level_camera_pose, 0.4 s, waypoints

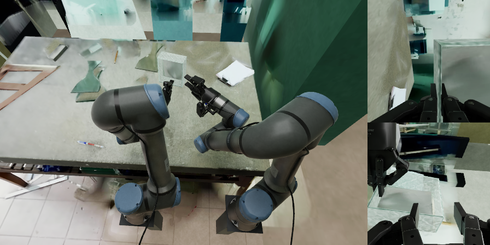R 11 682 662, -73 -4 68, -4 -99 -10, 47. L -72 802 764, 31 11 95, 3 -99 10, 5. Camera 1050, -1 84 54, 100 1 0
R503671415427496568496401490047 L482701441531511595503401510005

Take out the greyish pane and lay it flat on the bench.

R494670423427496568496401490047 L482701441531506595501400506000
